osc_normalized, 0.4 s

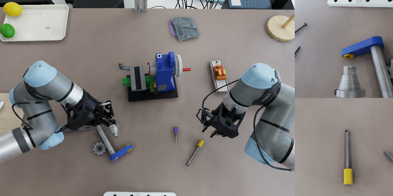R 337 -262 47, -31 22 -92, 58 82 0, 33. L 370 114 60, -29 -53 -80, -41 82 -39, 22. Camera 211 -16 774, 34 -2 -94, 0 -100 1

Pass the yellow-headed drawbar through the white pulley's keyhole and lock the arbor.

[-0.199, 0.115, -0.181, 0.016, 0.029, -0.057, 0.26, 0.000, 0.000, 0.000, 0.000, 0.000, 0.000, 1.00]
